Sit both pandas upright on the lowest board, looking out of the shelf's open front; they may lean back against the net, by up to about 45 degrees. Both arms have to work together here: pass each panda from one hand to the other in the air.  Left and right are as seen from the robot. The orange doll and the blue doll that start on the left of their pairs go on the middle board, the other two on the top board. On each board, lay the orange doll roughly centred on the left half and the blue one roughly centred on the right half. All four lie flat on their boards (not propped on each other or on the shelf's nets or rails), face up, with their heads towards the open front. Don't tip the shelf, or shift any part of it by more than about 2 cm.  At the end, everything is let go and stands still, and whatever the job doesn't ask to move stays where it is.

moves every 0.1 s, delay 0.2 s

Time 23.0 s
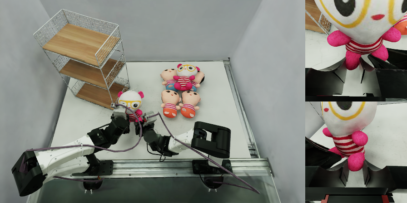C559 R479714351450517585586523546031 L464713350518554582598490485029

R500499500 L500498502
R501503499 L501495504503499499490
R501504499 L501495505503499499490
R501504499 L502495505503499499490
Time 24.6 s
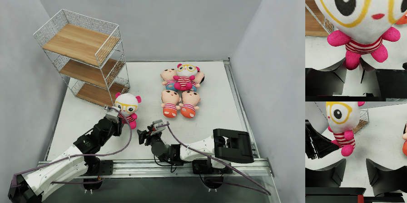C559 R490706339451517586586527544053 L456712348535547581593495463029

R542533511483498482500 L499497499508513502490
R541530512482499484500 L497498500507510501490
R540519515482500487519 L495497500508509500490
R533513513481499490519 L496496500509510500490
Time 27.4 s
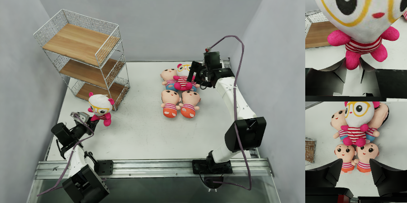C559 R555687398486576564596526490072 L421714354544519588589504454029

R500515498495498503500 L465493520510498504490
R495507495496496504500 L465488520512498506490
R494507494496496504500 L463491522511497505490
R494508493496496504500 L463492523510497505490
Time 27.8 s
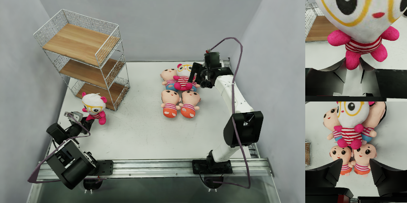C559 R558692401488579561596525487072 L410720358539519590592498460029

R495508493496497503500 L465493523509497504490
R495508493496497503500 L463496524508496503490
R496508493495497503500 L466497523509496503490
R496508492495497503500 L468498522508495502490
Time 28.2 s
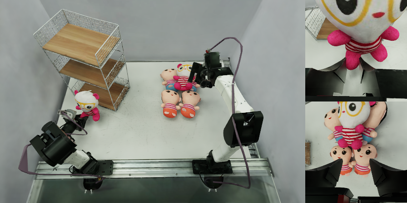C559 R558692401487578561596525487072 L400722364535516592593499465028

R495508492495497503500 L473496518507496502490
R495508492495497503500 L477494515507496503490
R495508492495497503500 L479495513506496503490
R495508492495497503500 L482500510504496501490
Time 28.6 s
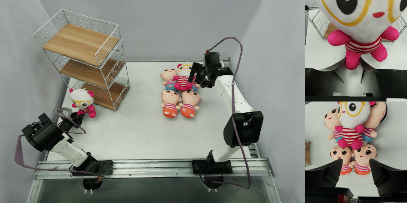C559 R558692401487578561596525487072 L394725369533512594594498467028

R496508492495497503500 L484501508503496500490
R496508493495497503500 L485500507503496501490
R497508493496498502500 L486499506502496501490
R499508493496499502500 L486500506502496501490
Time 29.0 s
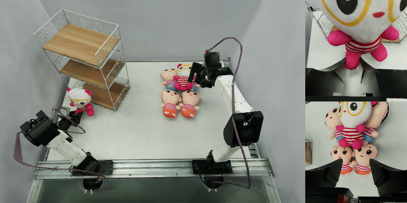C559 R557692400485578560596527489072 L391727372531511594595497469028

R500508494496499501500 L486501506502496501490
R500508494496499501500 L488501505502497501490
R500508494496499501500 L490499503502497501490
R500508494496499501500 L492496502502498502490
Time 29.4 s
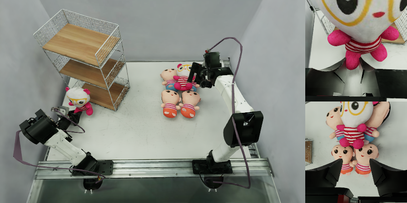C559 R557692400485578560596527489072 L388728373530511595595496470028

R500508494496499501500 L492495502502498502490
R500508494496499501500 L493496501502498502490
R500508494496500501500 L493496501502498502490
R500508494496500501500 L494497501502498501490
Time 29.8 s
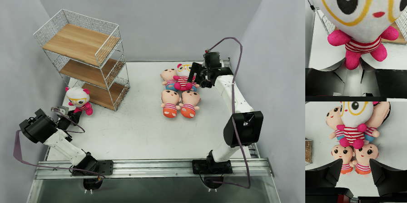C559 R557692400484578560596527489072 L388728373530510595595497470028

R500508494496500501500 L494497501502498501490
R500507495497500501500 L493497501502498501490
R500507495497500500500 L494497500501498502490
R500507495497500500500 L494496500501498502490
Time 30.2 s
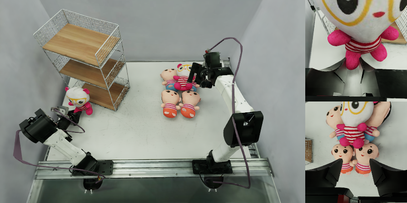C559 R557692400484579559595528489072 L388728374530510595595496471028

R500507495497500500500 L494497500501498502490
R500507495497500500500 L493496501502498502490
R500507495497500500500 L493496501502498502490
R500507495497500500500 L493496501502498502490
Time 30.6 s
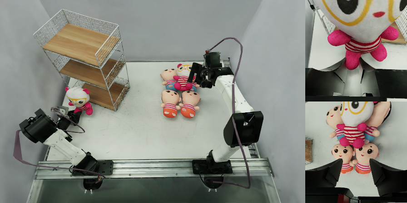C559 R557692400484579559595528489072 L388728373530510595595496471028

R500507496 L493496501502498502490
R500506496 L493496501502498502490
R500506497 L493496501502498502490
R500506497 L493496501502498502490
R500505498 L493496501502498502490
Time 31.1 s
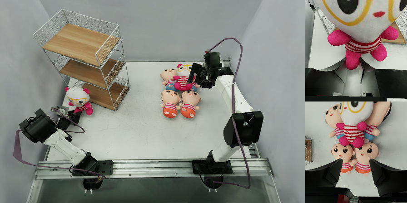C559 R557692399484579559595528489072 L388728373530510595595496471028

R500505498 L494496501502498502490
R500505498 L496497500
R500505498 L499499500
R500505498
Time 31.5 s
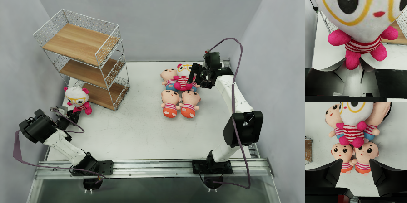C559 R557692399484579559595528489072 L387727374528509595596498472028

R500505498
R500505498
R500505498
R500504498
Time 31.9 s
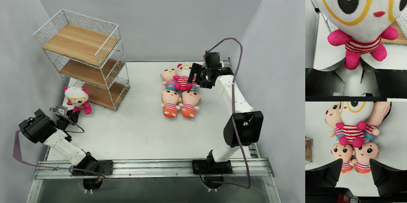C559 R557693399484580558595528489072 L386727374528509596596499472028

R500503499
hold
hold
hold
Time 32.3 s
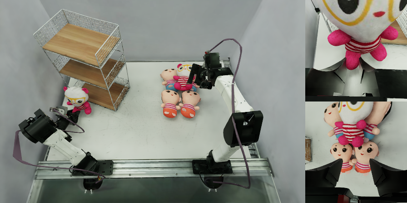C559 R557694399484580558595528489072 L386727374528509596596499472028

R499506500496496503500 L504499514
R498511500493491506500 L507497528
R498513500492489507500 L508495536
R499507507494490507500 L509494543
R499498514498491507500 L506495544500499501490
R500491519502492506500 L503498541
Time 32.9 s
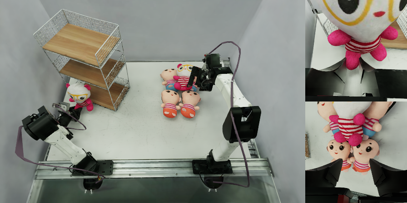C559 R558702398476585547595531491072 L390726382530509595595499470028

R499497520502494505500 L503503542
R496504519502495504500 L505507542
R494506518502496503500 L506509540498499499490
R491508519503497502500 L508509541
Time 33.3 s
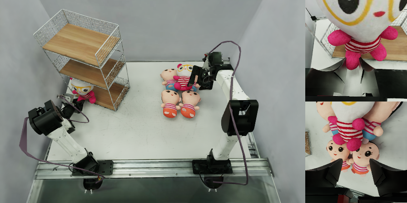C559 R559704402471585544593535494072 L390726394529509595595501470028

R489506522506498502500 L509507542498501499490
R489502523507498501500 L509506538
R487507522506498501500 L511504540498502499490
R484513519504498501500 L512502540499502500490
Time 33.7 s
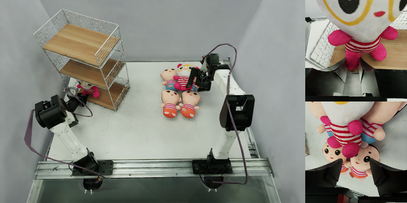C559 R558710404469586540593536494072 L393729406531510595595500469028

R485510516503498501500 L509501533
R488503513503499501500 L510499532500501500490
R492496510504500502500 L509499532501501500490
R494491510505501502500 L509504529501502500490
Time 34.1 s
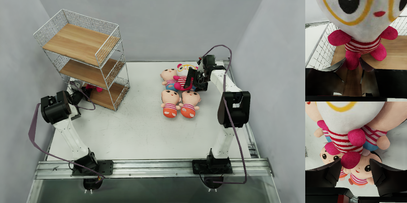C559 R555716407468586539593536496072 L397730417534510594594501466028

R494490509504501502500 L506509523
R494491508504501501500 L507509512
R494491507503501501500 L504504507
R494491507503501501500 L504504504499501501520
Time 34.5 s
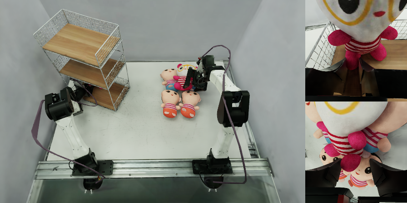C559 R555717408468586540593536497072 L398731425535508593594501465028

R494491507503501501500 L504503503499501501520
R494491507503500501500 L504503503500501501518
R494491507503500501500 L504502503
R495491507503500501500 L504501503
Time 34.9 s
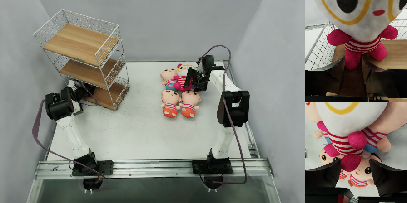C559 R555717408468586540593536496072 L398732425535509593594501465046

R496491507503501501500 L503499504
R496491507503501501500 L503498504
R496491507503501501500 L503498504
R496491507504500501500 L503498504
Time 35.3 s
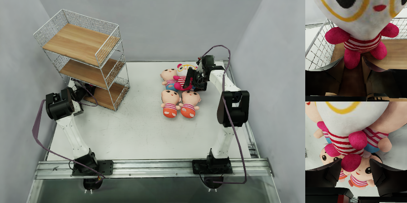C559 R555717408468586540593536496072 L398733425535509593594500465046

R496491507504500501500 L498497492
R496492507504500501500 L493496479
R496492506503500501500 L489495466
R496492505503500501500 L487492456
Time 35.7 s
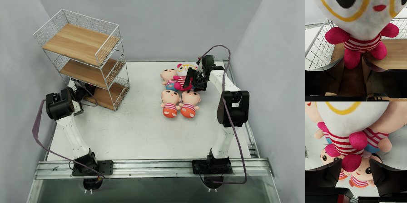C559 R555717408468586540593537496072 L398733424535509593594500465046

R496492505 L486491456
R497492505 L488490456
R497492505 L491489457501503502500
R497492505 L493488459501503502500
